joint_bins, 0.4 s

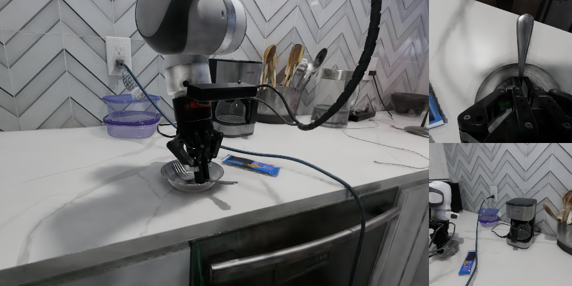R joints -8 4 18 -126 -1 116 0, 459 77 28, -28 -4 -96, -17 98 0, 6. Camera 49 325 262, 79 -53 -32, -54 -84 6

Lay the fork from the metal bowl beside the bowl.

128 128 128 129 129 128 127 0
